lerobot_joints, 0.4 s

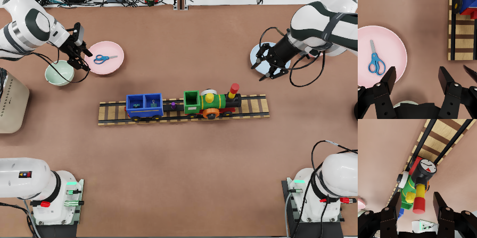R joints -6 -11 22 -139 40 121 54, 405 -290 233, -14 46 -87, -89 -45 -9, 53. L joints 1 7 -6 -129 -28 130 101, 514 410 162, -6 -37 -93, -100 -3 8, 74. Camera -94 16 1035, 36 1 -93, -1 -100 -1
{"right_j1.pos": -6.0, "right_j2.pos": -11.0, "right_j3.pos": 21.9, "right_j4.pos": -138.6, "right_j5.pos": 39.8, "right_j6.pos": 120.6, "right_j7.pos": 54.2, "right_grip.pos": 61, "left_j1.pos": 0.8, "left_j2.pos": 7.0, "left_j3.pos": -6.2, "left_j4.pos": -129.0, "left_j5.pos": -28.2, "left_j6.pos": 130.3, "left_j7.pos": 101.3, "left_grip.pos": 84}

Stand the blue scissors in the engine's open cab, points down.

{"right_j1.pos": -9.0, "right_j2.pos": -11.0, "right_j3.pos": 22.0, "right_j4.pos": -134.7, "right_j5.pos": 21.6, "right_j6.pos": 121.3, "right_j7.pos": 54.7, "right_grip.pos": 61, "left_j1.pos": 3.1, "left_j2.pos": 20.5, "left_j3.pos": -6.5, "left_j4.pos": -120.5, "left_j5.pos": -35.2, "left_j6.pos": 136.9, "left_j7.pos": 106.8, "left_grip.pos": 84}
